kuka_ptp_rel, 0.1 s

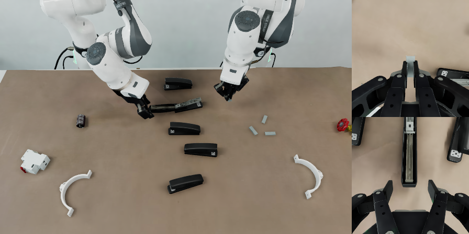R joints 10 2 20 -141 40 145 -106, 398 -105 41, -10 40 -91, 97 24 0, 66. L joints -11 -13 -21 -143 -5 130 -47, 383 195 97, -3 2 -100, 36 -93 -3, 11. Camera 1038 -34 891, -58 3 -81, 3 100 2

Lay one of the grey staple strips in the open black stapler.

R: GRIP(66.2)
L: PTP_REL {A1 -1.10, A2 1.34, A3 -0.69, A4 1.61, A5 1.67, A6 -1.16, A7 5.64}
L: GRIP(0.4)
